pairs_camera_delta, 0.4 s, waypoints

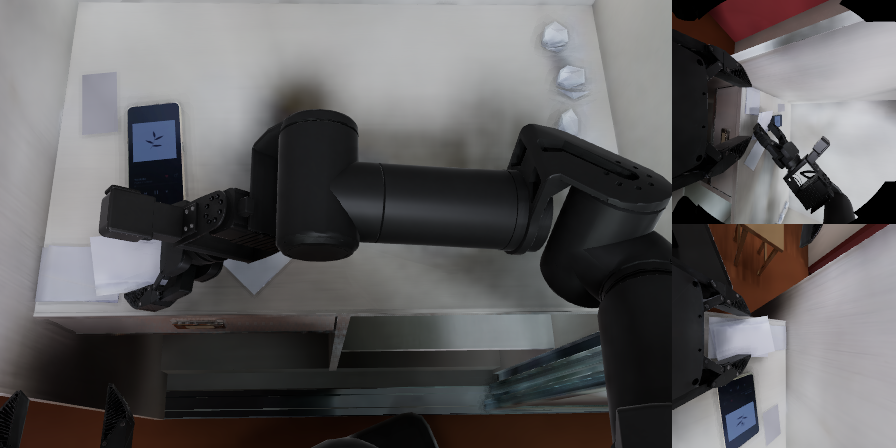R -253 49 804, -69 24 68, -1 -94 33, 74. L -286 174 679, -9 -79 60, 100 -6 6, 92. Camera 846, 3 -33 -94

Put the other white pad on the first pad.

R: position x=-52 y=+3 z=+11 rotation rx=+0.2 ry=-0.5 rz=-0.5 grip=-13 | L: position x=+0 y=+0 z=+0 rotation rx=+0.0 ry=+0.0 rz=-0.1 grip=+1
